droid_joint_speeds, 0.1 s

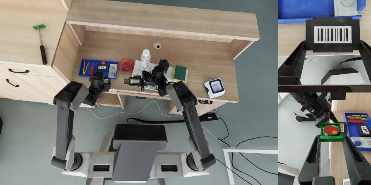R joints 26 147 -82 -52 64 -19, 419 30 172, 0 100 -8, 100 0 1, 30. L joints -16 136 -52 -45 8 -5, 454 208 59, 70 -10 -71, -13 -99 1, 76. Camera 54 -10 1018, 33 -1 -94, 0 -100 1

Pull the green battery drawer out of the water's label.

[0.04, 0.20, -0.22, -0.10, -0.01, 0.11, 1.00, 0.03, 0.21, -0.08, -0.11, -0.08, 0.01, 0.67]
